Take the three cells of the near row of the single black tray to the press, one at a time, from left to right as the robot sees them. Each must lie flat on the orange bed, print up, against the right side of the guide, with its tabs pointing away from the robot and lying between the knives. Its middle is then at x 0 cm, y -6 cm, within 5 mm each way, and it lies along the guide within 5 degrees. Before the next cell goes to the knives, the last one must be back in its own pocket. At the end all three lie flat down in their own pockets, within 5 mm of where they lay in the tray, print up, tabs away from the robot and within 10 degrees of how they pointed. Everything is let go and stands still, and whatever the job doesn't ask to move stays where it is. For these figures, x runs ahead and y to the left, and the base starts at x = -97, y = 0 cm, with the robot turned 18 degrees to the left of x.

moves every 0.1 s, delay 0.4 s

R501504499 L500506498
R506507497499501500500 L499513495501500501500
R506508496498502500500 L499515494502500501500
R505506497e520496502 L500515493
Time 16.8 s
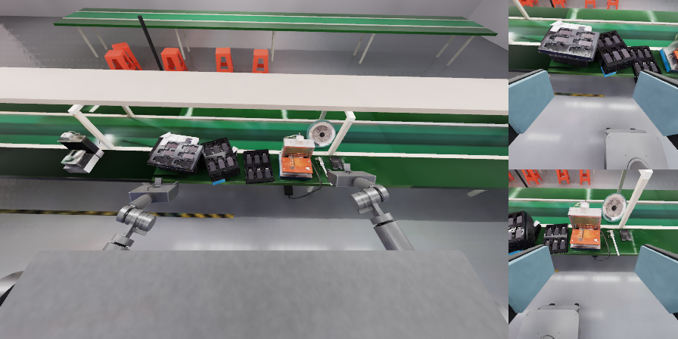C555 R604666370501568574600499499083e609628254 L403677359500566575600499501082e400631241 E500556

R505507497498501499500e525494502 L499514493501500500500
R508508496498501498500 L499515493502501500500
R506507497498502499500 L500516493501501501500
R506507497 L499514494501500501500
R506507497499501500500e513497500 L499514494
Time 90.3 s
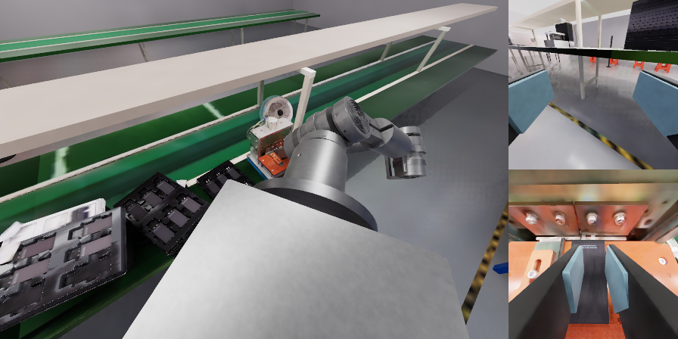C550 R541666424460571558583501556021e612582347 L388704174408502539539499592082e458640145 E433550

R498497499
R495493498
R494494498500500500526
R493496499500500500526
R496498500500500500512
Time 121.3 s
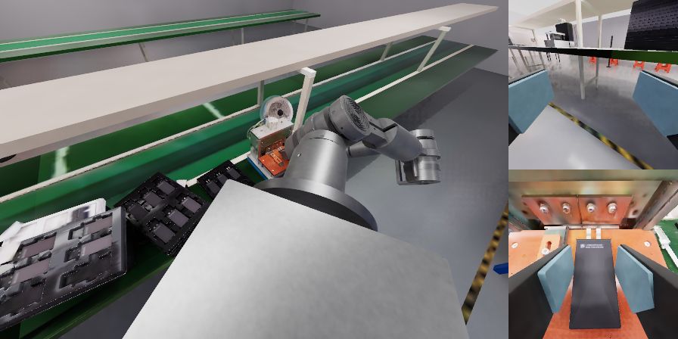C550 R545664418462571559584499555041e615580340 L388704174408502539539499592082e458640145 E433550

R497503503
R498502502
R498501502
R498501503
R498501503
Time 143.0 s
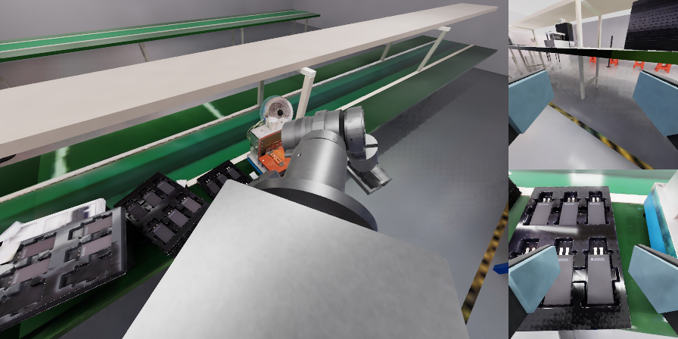C550 R498678377453571553574500567070e592609352 L388704174408502539539499592082e458640145 E433550

done
